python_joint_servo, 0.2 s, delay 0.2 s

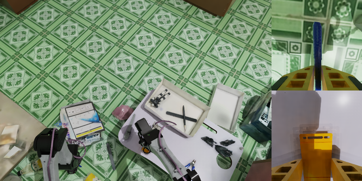R joints 38 125 94 -56 4 60, 341 -54 286, 8 -2 -100, -37 -93 -1, 36. L joints 10 144 27 32 -10 -61, 187 371 60, 6 18 -98, 94 -33 0, 8. Camera 159 -15 1321, 42 7 -91, 17 -99 0
right.servo_j([0.663, 2.190, 1.642, -0.970, 0.064, 1.040])
right.gripper.move(0.036)
left.servo_j([0.174, 2.513, 0.463, 0.567, -0.166, -1.057])
left.gripper.move(0.008)

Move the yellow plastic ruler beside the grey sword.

right.servo_j([0.670, 2.203, 1.611, -0.939, 0.079, 1.052])
right.gripper.move(0.033)
left.gripper.move(0.004)
